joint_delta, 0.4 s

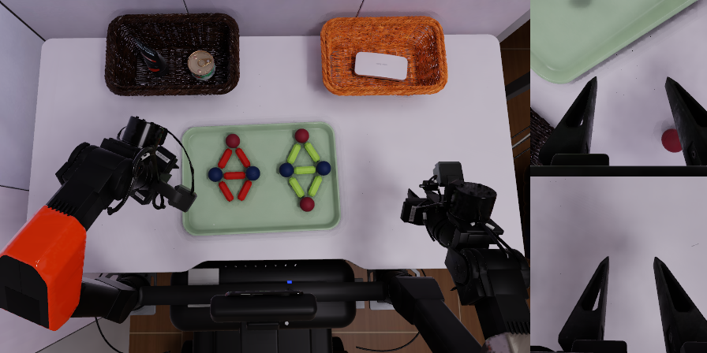R joints -1 67 -44 33 3 -2, 218 -333 122, 57 -1 -82, -2 -100 0, 35. L joints -22 101 -76 54 -6 101, 266 207 91, 10 -18 -98, -80 57 -19, 54. Camera 145 -2 874, 15 -1 -99, -2 -100 0

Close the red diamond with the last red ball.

R500500500500500500501 L791511521498426550501
